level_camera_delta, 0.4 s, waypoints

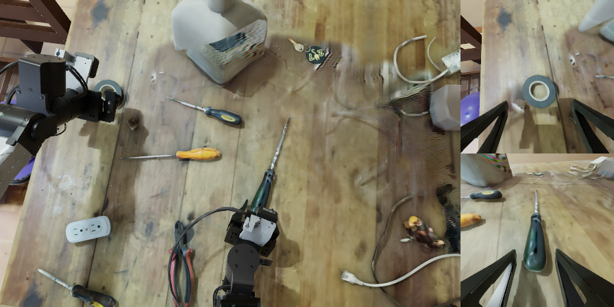R 91 715 20, 30 49 82, 94 -1 -34, 59. L -286 673 283, 14 81 57, 97 0 -23, 97. Camera 744, 4 98 21, 100 -4 0

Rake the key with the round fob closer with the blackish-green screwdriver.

R505505515506500500495 L500500500500500500501
